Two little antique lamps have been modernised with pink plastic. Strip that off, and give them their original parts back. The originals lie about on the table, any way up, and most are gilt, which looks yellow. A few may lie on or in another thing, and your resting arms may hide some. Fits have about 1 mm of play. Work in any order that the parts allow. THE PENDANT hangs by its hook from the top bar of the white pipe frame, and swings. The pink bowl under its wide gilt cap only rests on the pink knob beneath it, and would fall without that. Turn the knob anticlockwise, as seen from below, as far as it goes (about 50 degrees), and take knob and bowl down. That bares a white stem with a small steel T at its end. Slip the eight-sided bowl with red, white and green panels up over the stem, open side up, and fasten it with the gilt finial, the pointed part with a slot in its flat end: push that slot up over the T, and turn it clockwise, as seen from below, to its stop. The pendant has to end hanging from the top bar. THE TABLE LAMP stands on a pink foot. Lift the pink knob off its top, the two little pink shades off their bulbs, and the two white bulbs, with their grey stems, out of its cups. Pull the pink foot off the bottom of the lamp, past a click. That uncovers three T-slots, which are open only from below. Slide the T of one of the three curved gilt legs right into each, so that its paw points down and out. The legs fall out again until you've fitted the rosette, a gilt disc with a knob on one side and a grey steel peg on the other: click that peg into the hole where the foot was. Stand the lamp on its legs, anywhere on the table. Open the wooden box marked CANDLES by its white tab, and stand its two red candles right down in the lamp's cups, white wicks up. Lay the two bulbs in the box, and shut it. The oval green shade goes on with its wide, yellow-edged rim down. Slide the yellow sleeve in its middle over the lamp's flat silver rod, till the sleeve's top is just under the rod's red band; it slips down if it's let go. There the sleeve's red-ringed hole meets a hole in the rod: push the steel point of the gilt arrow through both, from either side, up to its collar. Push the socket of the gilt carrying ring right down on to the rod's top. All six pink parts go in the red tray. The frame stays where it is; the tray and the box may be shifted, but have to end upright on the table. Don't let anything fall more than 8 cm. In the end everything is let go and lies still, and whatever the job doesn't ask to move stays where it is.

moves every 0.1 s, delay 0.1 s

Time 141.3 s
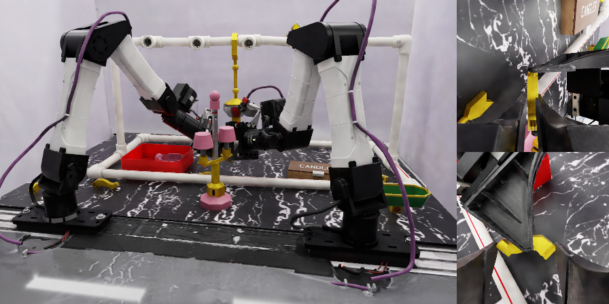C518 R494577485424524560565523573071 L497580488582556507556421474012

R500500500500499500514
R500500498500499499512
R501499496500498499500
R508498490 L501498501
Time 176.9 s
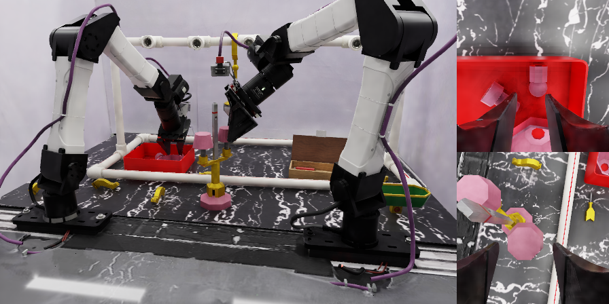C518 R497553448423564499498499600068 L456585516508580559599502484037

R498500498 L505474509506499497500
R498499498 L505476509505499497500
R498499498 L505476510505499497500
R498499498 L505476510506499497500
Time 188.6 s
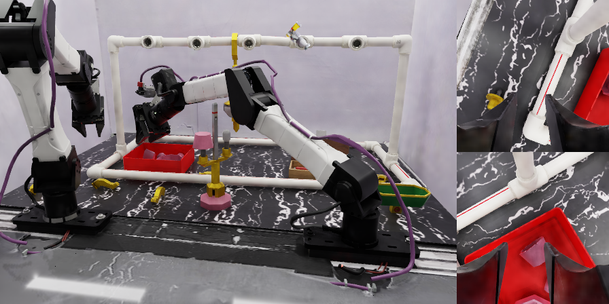C518 R429573511429551548561512578046 L395567504484570570597498524037

R516479444455507519500
R524484441451509518500
R526482442451509518500
R530477443451509518500
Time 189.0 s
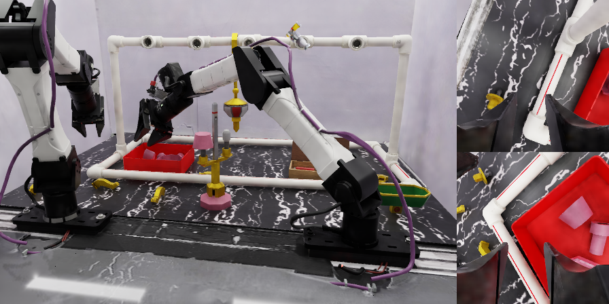C518 R434570495424558530562550561046 L395567504484570570597498524037

R532470444452508518500
R534469447452509516500
R535471450451509514500
R538482455451511511500
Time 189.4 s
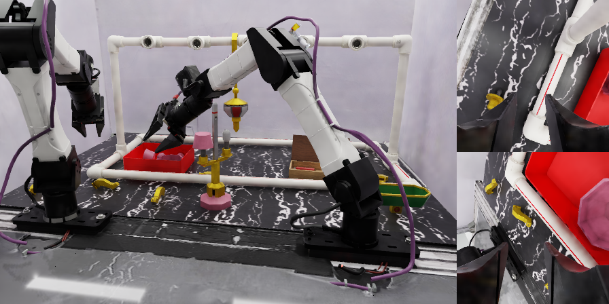C518 R443568481420558513559575529046 L395567504484570570597498524037

R541493458451512508500
R548499467452514506500
R553498476455515506500
R562486487460517508500
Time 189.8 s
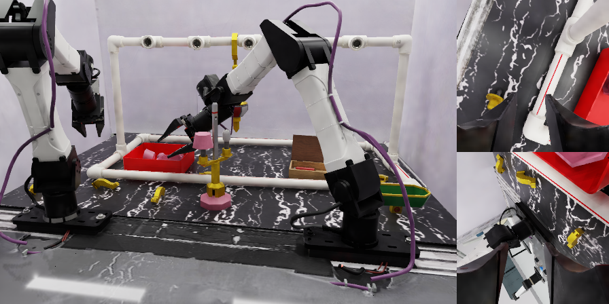C518 R457568469417555497555581479046 L395567504484570570597498524037

R568476494464518510500
R573464495467517513500
R574457494470516516500
R573456485468515517500
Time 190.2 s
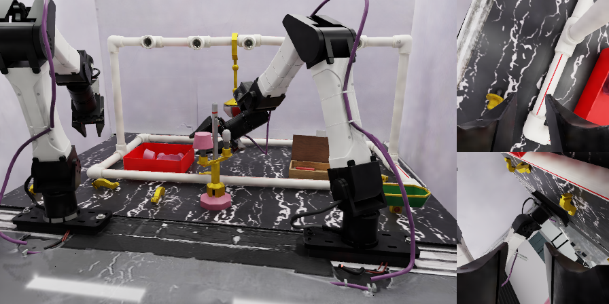C518 R479564471412548499541572444046 L395567504484570570597498524037

R572457476465514517500
R563463467460513515500
R555469460457513513500
R535482455455509508500
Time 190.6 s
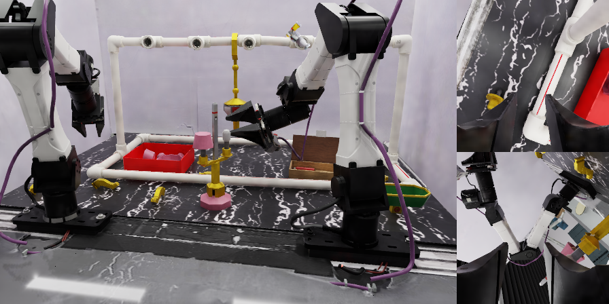C518 R501552470407536506518561423046 L395567504484570570597498524037

R518492452454505505500
R503500454456500502500
R497506455458499500500
R494506460464498500500
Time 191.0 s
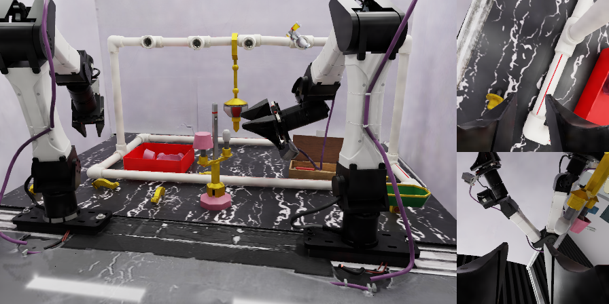C518 R508549462407535502511535407046 L395567504484570570597498524037

R492505463470497500500
R495503471477497500500
R498501478483499501500
R500500482486500501500
